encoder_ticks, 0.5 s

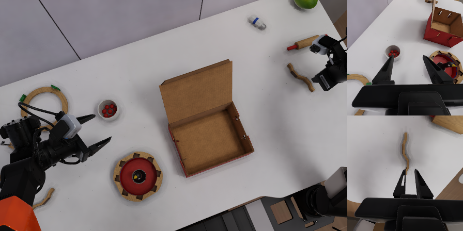R joints -26 109 -77 45 11 -40, 322 -454 52, 24 7 -97, 26 -97 0, 22. L joints -3 114 -70 13 -56 51, 393 173 94, 24 -84 -49, -95 -31 7, 73. Camera 171 51 843, 24 -9 -97, -36 -93 0
1748,3291,1172,2559,2174,1589,22,2015,3343,1249,2200,1407,2626,73

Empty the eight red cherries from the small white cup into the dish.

1748,3291,1172,2559,2174,1589,22,2062,3527,1202,2019,1272,2658,84
